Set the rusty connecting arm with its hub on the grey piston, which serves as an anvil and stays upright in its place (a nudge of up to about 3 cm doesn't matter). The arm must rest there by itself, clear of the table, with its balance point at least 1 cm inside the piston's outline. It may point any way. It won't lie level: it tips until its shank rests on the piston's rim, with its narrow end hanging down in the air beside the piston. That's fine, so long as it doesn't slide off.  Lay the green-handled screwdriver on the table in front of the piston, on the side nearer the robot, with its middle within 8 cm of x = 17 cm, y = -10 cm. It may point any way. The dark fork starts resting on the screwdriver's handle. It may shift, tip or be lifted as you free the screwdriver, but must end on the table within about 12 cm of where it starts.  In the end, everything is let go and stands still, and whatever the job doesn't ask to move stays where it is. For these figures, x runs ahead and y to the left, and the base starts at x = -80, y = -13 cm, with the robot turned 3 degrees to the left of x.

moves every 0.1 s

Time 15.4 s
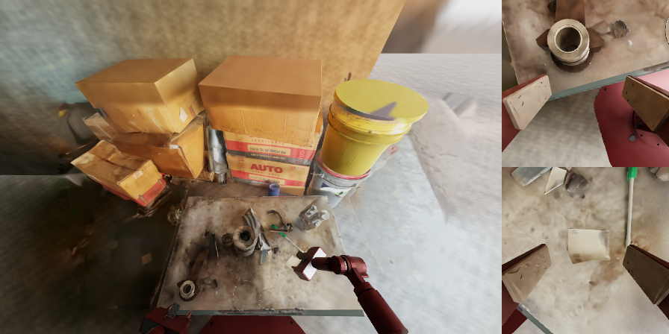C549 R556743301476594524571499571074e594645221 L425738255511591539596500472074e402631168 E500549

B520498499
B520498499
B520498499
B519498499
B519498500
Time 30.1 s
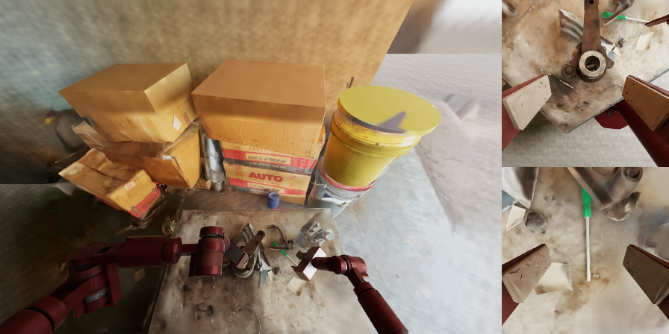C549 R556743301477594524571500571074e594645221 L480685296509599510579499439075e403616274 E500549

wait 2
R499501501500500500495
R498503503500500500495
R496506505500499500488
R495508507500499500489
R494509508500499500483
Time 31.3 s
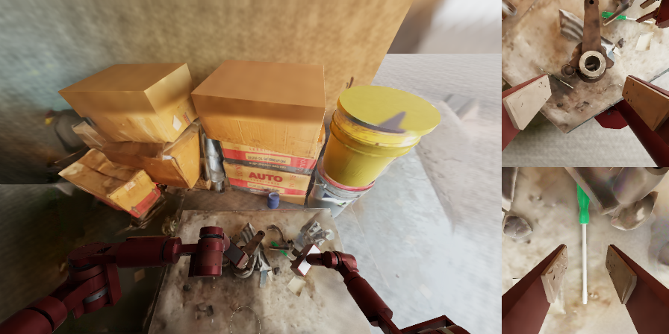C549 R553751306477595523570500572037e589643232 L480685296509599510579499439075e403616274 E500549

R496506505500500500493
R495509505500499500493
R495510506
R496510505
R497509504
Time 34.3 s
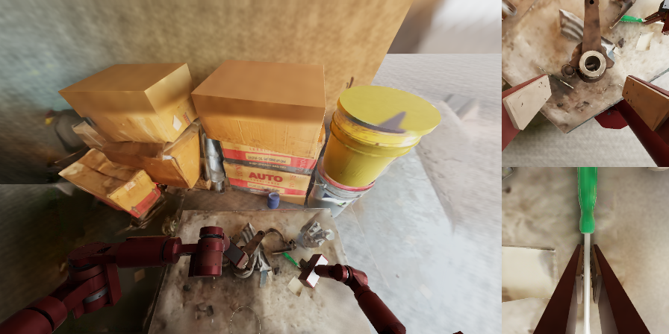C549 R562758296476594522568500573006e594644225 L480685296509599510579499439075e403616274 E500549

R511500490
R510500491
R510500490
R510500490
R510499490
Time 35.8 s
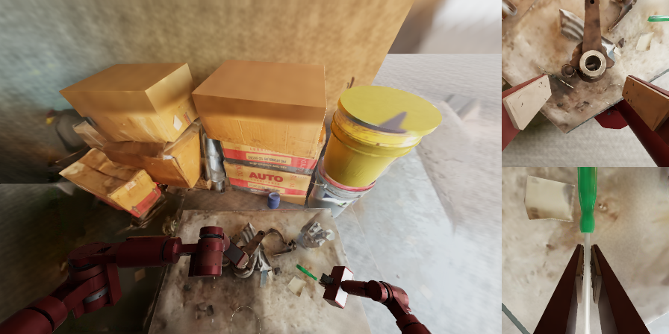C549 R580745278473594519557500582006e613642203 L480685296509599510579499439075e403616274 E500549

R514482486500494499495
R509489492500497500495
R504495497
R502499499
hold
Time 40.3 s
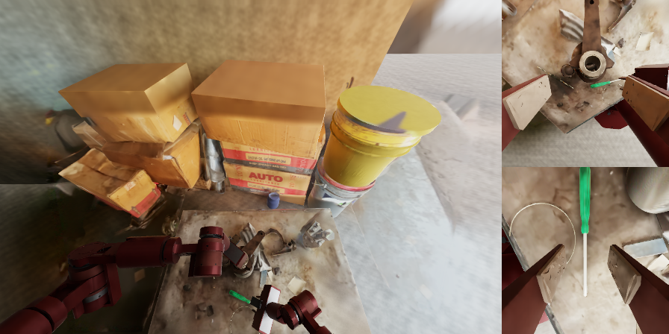C549 R503744259469594514539499592041e572642205 L480685296509599510579499439075e403616274 E500549

R522460489499500500516
R521465489500500499516
R519470490500500499512
R513480493500500500508e516500489
R509488496500500500505e512501495
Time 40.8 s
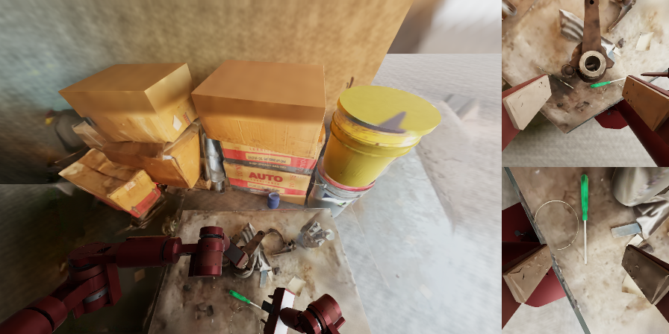C549 R514726255469594514540500592072e582642192 L480685296509599510579499439075e403616274 E500549

R505494498
R501498500
hold
hold
hold
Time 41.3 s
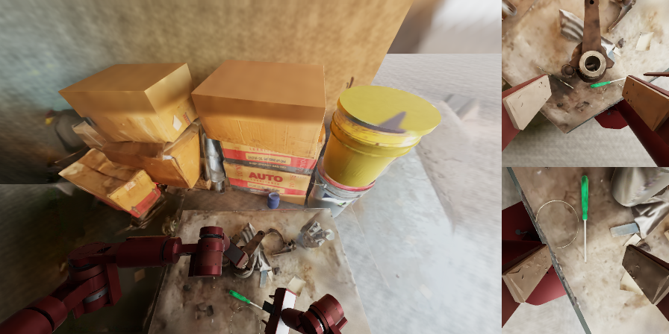C549 R514725255469594514540499592073e583642192 L480685296509599510579499439075e403616274 E500549

hold
hold
hold
hold
hold
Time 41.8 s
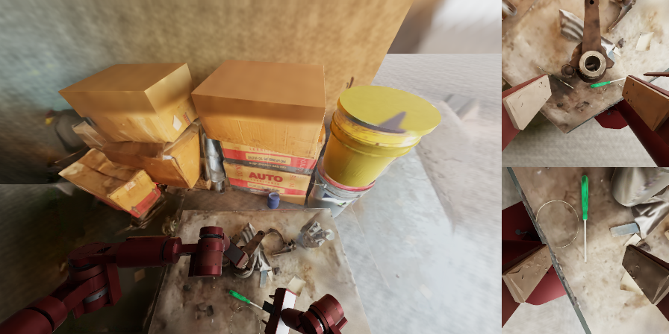C549 R514725255469594514540499592073e583642192 L480685296509599510579499439075e403616274 E500549

hold
hold
hold
hold
hold
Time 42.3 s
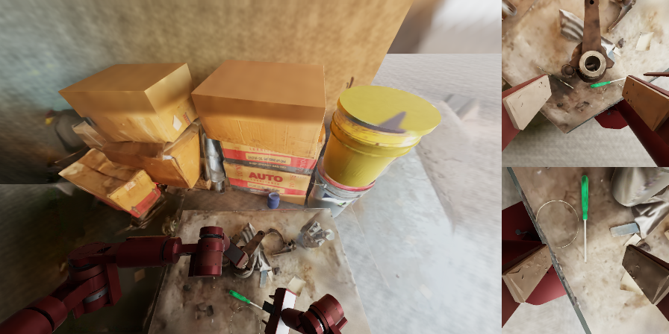C549 R514725255469594514540499592073e583642192 L480685296509599510579499439075e403616274 E500549

done
